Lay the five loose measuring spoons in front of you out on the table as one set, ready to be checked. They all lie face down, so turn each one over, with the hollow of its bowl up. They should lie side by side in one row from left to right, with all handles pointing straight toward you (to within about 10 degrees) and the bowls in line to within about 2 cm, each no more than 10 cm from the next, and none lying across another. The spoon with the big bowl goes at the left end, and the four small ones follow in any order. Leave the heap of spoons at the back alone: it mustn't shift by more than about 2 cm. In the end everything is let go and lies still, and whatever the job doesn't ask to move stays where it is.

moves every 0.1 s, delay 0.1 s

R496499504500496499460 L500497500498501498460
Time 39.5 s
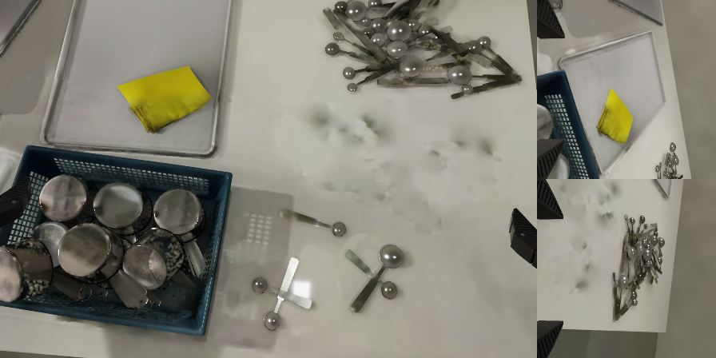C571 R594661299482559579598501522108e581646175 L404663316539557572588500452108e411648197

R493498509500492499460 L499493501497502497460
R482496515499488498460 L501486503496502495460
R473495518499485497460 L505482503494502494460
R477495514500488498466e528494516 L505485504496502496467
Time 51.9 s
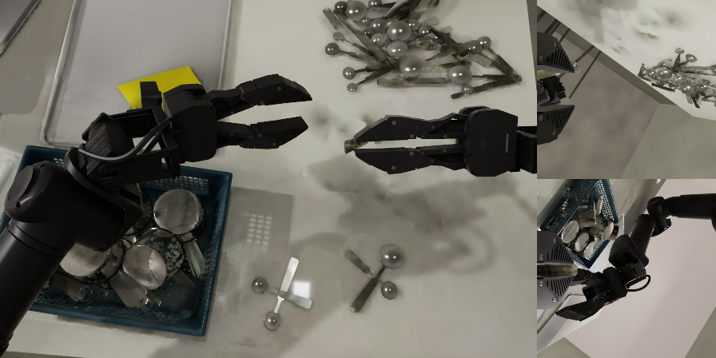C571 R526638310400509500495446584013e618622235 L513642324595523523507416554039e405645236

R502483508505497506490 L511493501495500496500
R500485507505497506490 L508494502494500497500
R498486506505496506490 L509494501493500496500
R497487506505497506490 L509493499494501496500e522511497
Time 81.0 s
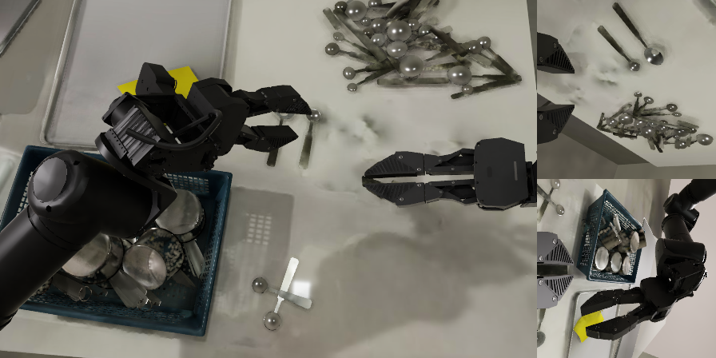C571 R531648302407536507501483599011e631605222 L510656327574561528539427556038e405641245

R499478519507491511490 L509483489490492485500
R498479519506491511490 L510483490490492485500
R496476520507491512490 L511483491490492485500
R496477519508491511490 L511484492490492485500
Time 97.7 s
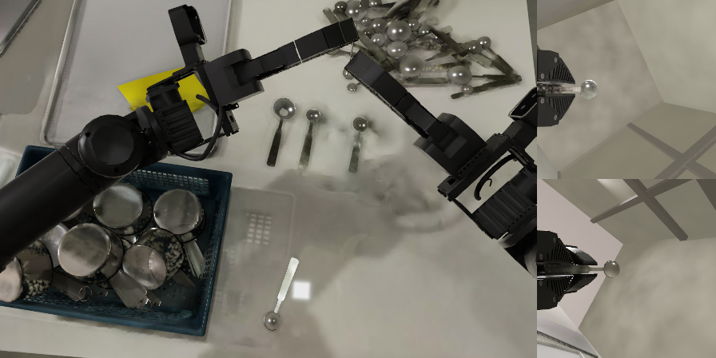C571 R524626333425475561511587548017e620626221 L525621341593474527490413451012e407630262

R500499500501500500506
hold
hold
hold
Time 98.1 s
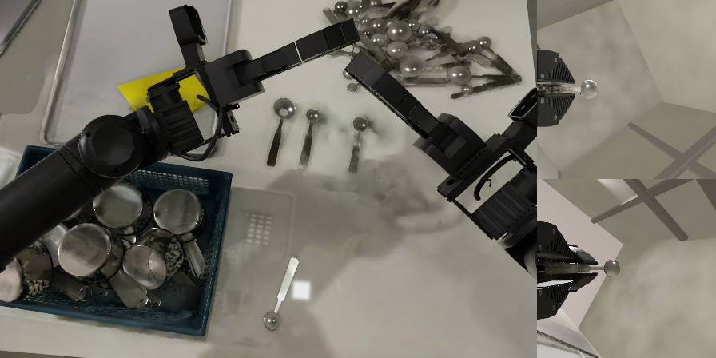C571 R524626333425475561511587549028e621626221 L525621340593474527490413451012e406629262

hold
R501500500500500500510 L496502501500499504490
R503500499500500500510 L492503502499498509490
R507500498500500500507 L488510503500497514490
R510500498 L488515503501496517490
R512499498 L493522501501495519490
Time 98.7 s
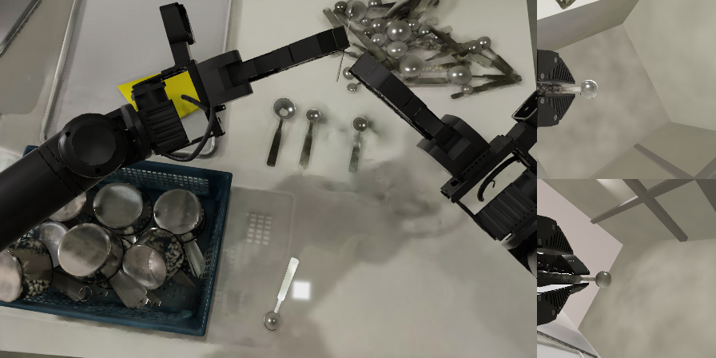C571 R526626332425475561511586549036e621625220 L522627341595490531506412453012e402626261

R512500497 L498526497501496519490
R512500496 L502527496500496518490
R511500496 L503528497500496519490
R512500497 L505526496501496518490
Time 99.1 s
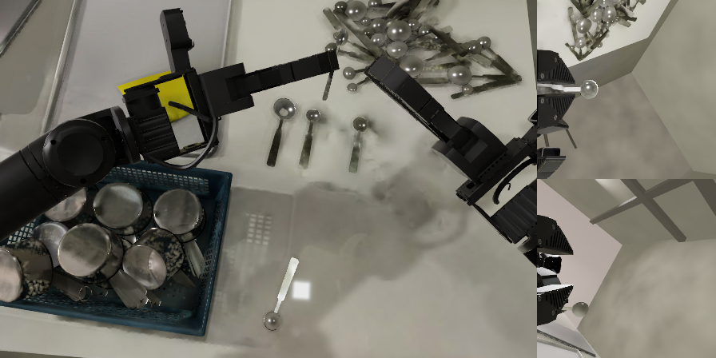C571 R531626331425475561511586549037e624622218 L521640341591517537534417456012e398623260

R512500496 L505526497501496518490e506505502
R512501497 L507526496500496519490e510507504
R512501497 L508526496500496518490
R512501497 L508526496500496518490
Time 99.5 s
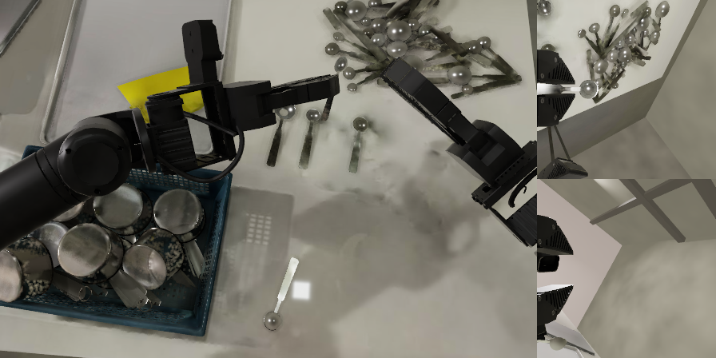C571 R535626330425474561511586549037e626619217 L523653339580543543559430460012e401625261

R512501497 L508526497500496518490
R512501497 L508525497500496518490
R513501497 L507526498500496519490
R513501497 L507527499500496519490
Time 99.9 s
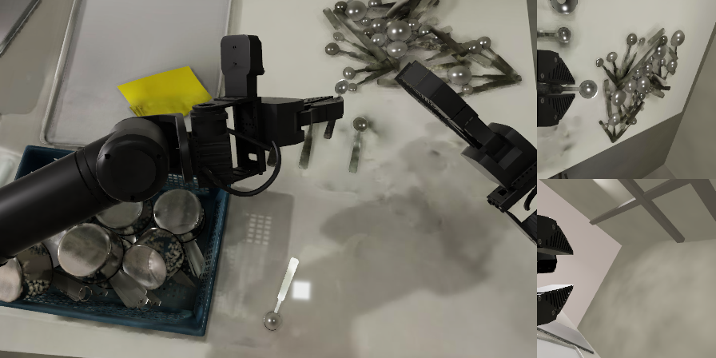C571 R540626329425474561510586549037e628615215 L525666338561563547579449466012e408627266

R512501497 L507527500501496518490e531510511
R512500497 L505528500501496518490e533510509
R512500497 L504529499499495518490
R510501497e502497494 L503525499499495519490
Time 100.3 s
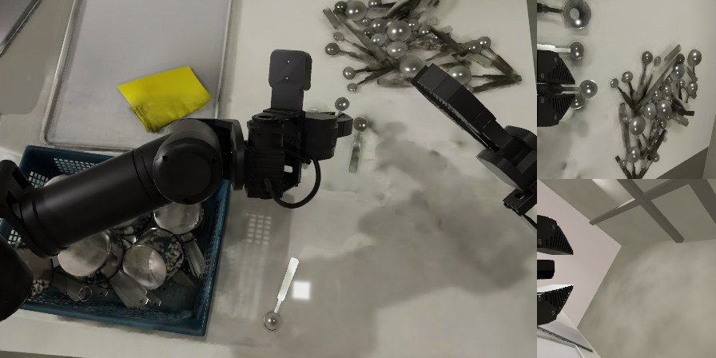C571 R545626328425474561510586549037e630612214 L527679337538578550592473472012e421630271

R508501498e501498495 L503518502500496519490
R506501499 L501511503500497516490
R504500499 L499506503500497513490
R501502496502497498500 L499508504501498506490
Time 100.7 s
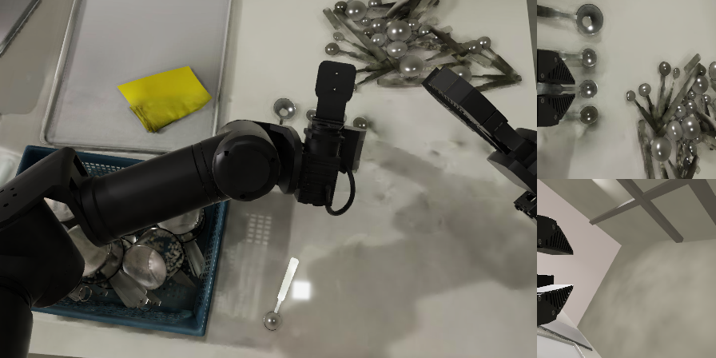C571 R548626327425475561511586549037e631611213 L528687336515585550597497477012e434630275

R498503494505494496500 L500512504
R494506490509490493500 L497514503
R490509486511488492500 L498513500
R488511485511488491500 L499508500
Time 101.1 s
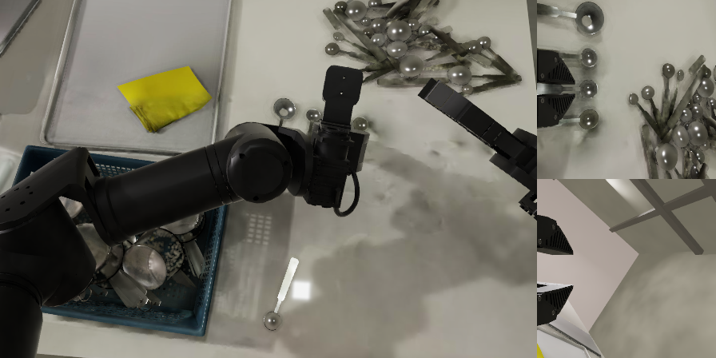C571 R546628323417475549511580559037e630612214 L528691337512585551598500478012e437631275

R487511484511487491500 L499505500
R487511484512487492500 L499502501500499500519
R486511484512488492500 L499502500500499501519
R485512484511487491500 L499496500501500496516
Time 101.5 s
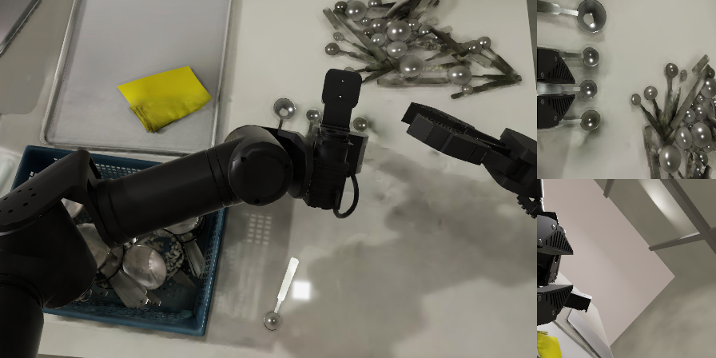C571 R541634316406480528508567574037e628615219 L528692337511585551598500478018e436631274

R486511484511487491500 L499489501502501491506
R487510486511488492500 L494477501503501487500
R487511485511488492500 L493466500504501483500
R491506491507493495500 L494475500503501488500
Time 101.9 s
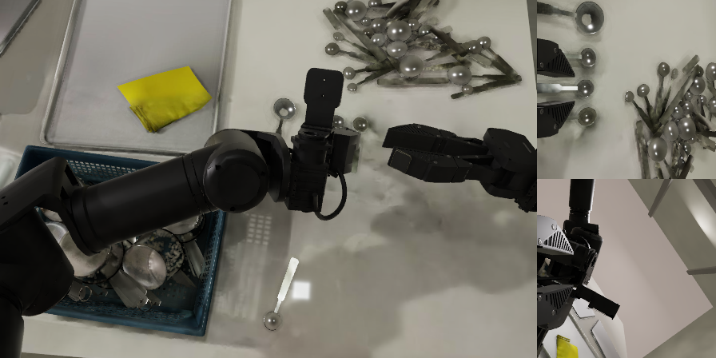C571 R535639308401489507500553585037e626617223 L527686337525581553596486476029e428632272

R492505492506493496500e494507505 L491477499502501490509
R490509488509490494500e493507507 L489470498503502486509
R491505492507493495500 L486473501503500488507
R491505491508492495500 L486474498503500488500
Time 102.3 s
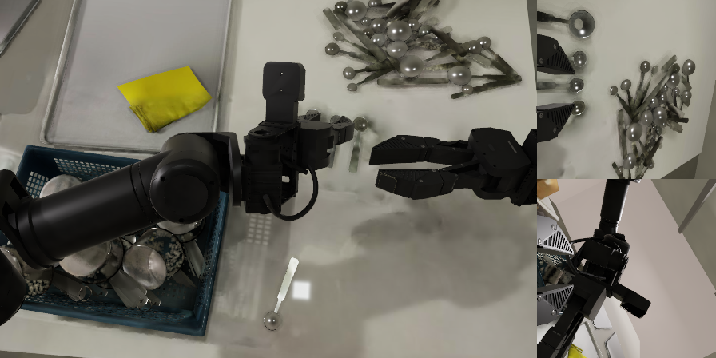C571 R531643303400497494494544590037e623620226 L523676336540573555592470474036e415631267

R489509487509490493500 L485469497504502485500
R490507491507492495500 L484475500503501489500
R491506490508492495500 L484475499503500489500
R490509488509490494500 L483471497503501485500
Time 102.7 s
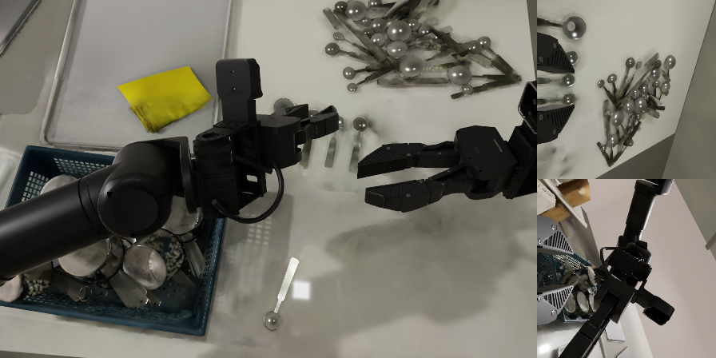C571 R528647299402507482486535593037e622620230 L518665335553562557584455470038e404628261

R491506489507492495500 L482477499503501489500
R490506490508492495500 L482477498503501489500e478494479
R489509488510490493500 L480472497503501485500e476492475
R490506490508491495500 L480479499502500489500
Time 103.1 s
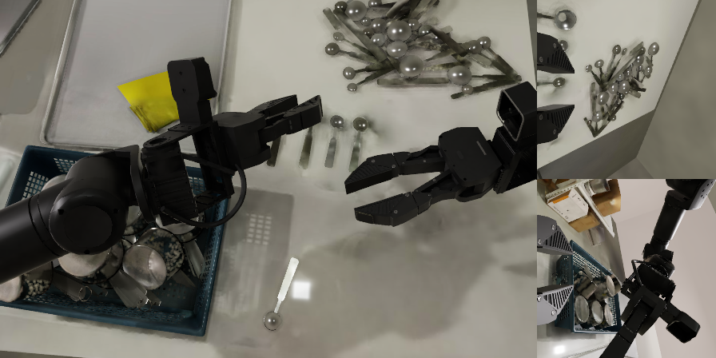C571 R524651294406518471476525594037e620621233 L512654334566548558573441466038e394625253

R490506490507491495500 L481479498503500489500
R489509488509490494500 L479472497504501486500
R490506489508492495500 L480480498502501489500
R491507489508492495500 L481479498502501489500
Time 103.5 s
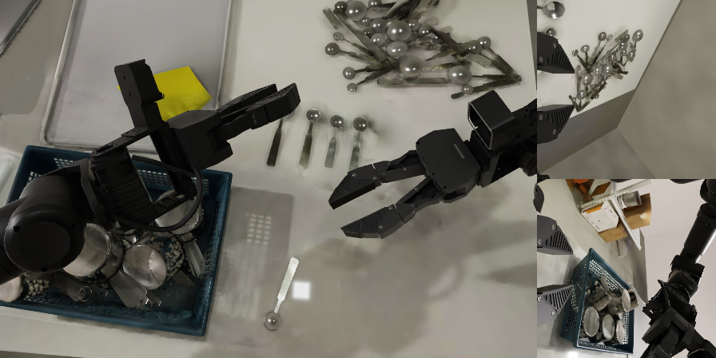C571 R520655289412530462466516592037e618621236 L504644332574532559561430462038e385619245

R490510488509490493500 L478474496503501486500
R490507490507491495500 L481481498503500489500
R489508489508490494500e492504508 L484485498503501488500
R488513486511488492500 L483481497504502483500
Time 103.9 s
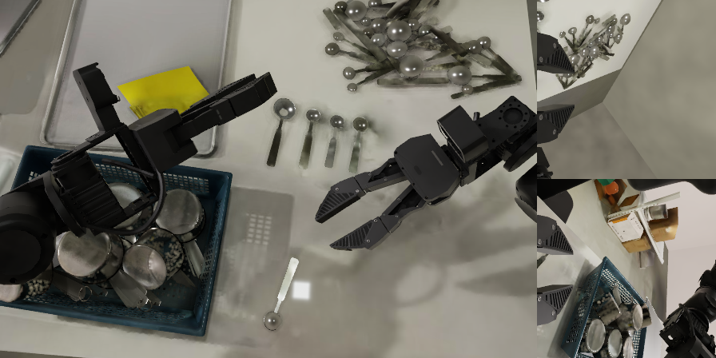C571 R517659285421542455455509589037e616622239 L497635331580515558546422458038e380614239

R485512484512487492500 L483489501503500486500
R487513484512487492500 L489495501502500489500
R487513484511486492500 L494497501501500494500
R487514484511486492500 L497501501
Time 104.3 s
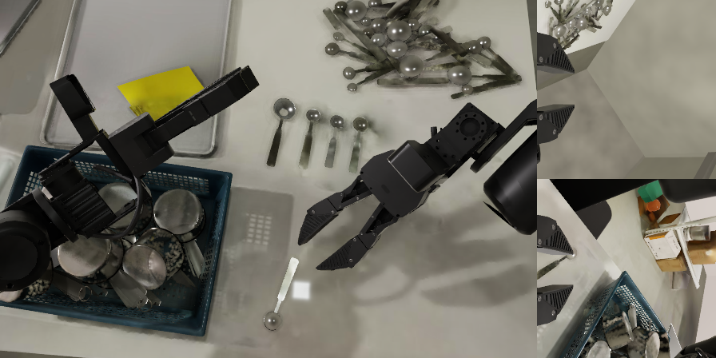C571 R512666278436559451440501580037e612623243 L493630330582497557529416453038e379614237

R491507491507492495500 Le501503497
R493507492506493496500
R494511492507492494500
R491509489507492495500e495494512
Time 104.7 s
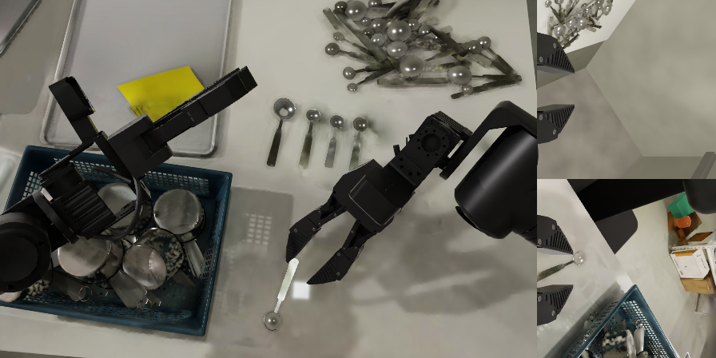C571 R509670274448570451430498571037e609623247 L492630330582496557528416454038e379615236

R495504494504496497500e499492509
R498504497503496497500
R498506498504496497500
R496505496504496497500
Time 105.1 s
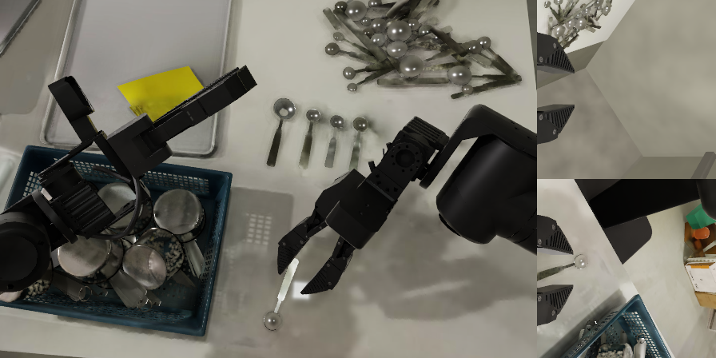C571 R506673272455575452424497565037e607621250 L492630330582496557529416453038e379615236

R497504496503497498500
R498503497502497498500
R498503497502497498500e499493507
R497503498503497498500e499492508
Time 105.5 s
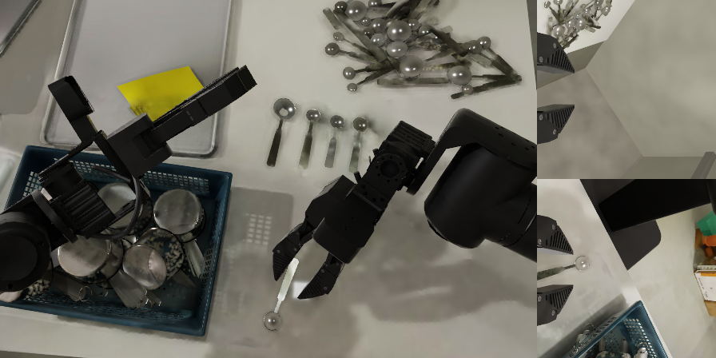C571 R505675270460579453421497562037e606621252 L492630330582496557529416453038e379615236

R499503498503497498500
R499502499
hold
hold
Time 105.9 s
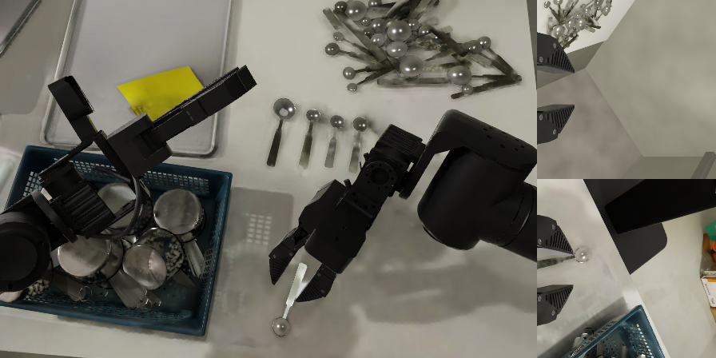C571 R505676269463581454419497559037e605620254 L492630330582496557529416453038e379615236

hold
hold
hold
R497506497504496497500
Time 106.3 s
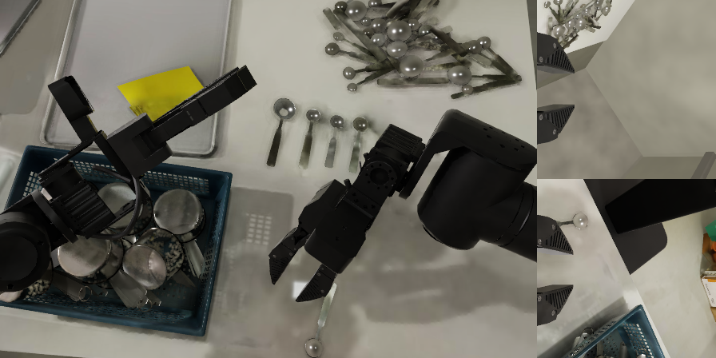C571 R505676269463581454419496559037e605620254 L492630330582496557529416453038e379615236

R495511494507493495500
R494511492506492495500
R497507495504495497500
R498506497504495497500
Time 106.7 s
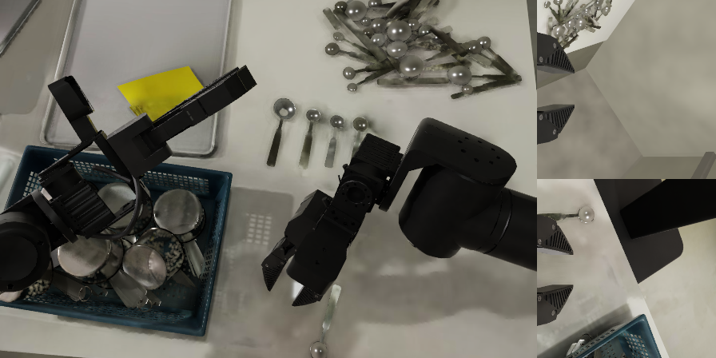C571 R503680268471586458415497552037e602620257 L492630330582496557529416453038e379615236

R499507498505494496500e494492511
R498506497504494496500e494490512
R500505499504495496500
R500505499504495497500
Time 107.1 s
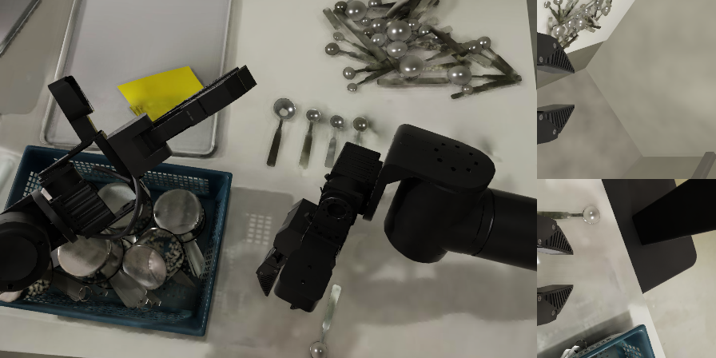C571 R503683267479590462411498545037e599618260 L492630330582496557529416453038e379615236

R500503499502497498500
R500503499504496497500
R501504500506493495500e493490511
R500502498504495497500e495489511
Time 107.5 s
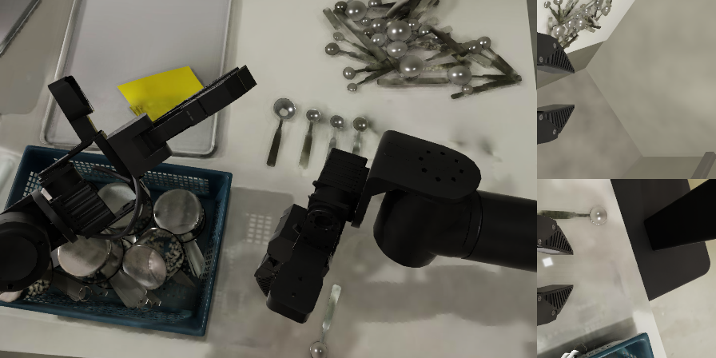C571 R503685267485593466408500539037e597617262 L492630330582496557529416453038e379615236

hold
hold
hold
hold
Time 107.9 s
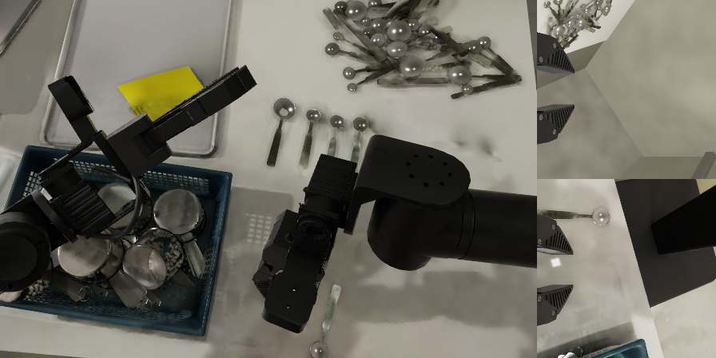C571 R503685267488594469407500537037e597614264 L492630330582496557529416453038e379615236

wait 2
R509496494500499500500
R519493488
R527495483500498500500
R530498481
R531500479499498500500
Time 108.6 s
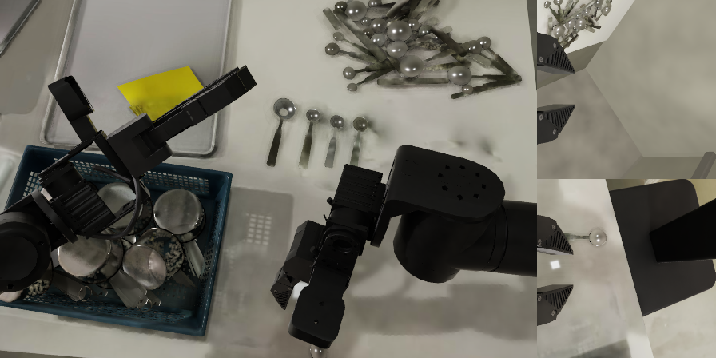C571 R511683262488594469406500535037e604613260 L492630330582496557529416453038e379615236

R520501486
R513505491500498500500
R511508491e509494495
R508514493e505498497
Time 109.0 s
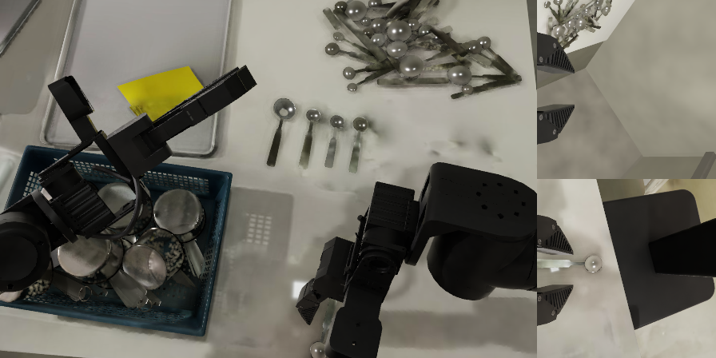C571 R519684257489594468406500533037e611611255 L492630330582496557529416453038e379615236

R504517498
R501519499
R500518498
R500514498
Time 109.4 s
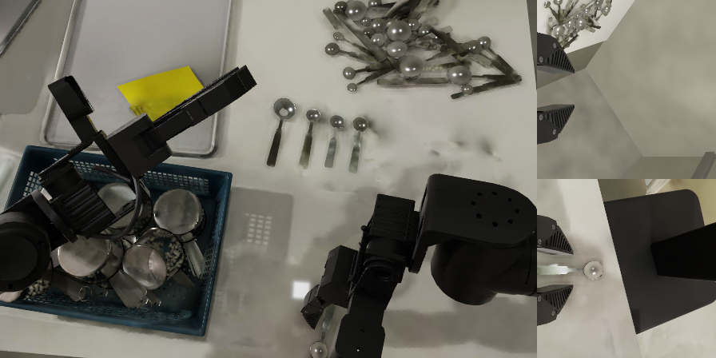C571 R520690256489594468406500533037e612611254 L492630330582496557529416453038e379615236

R500510498
R499506498
R499504499
R499503499500499500463
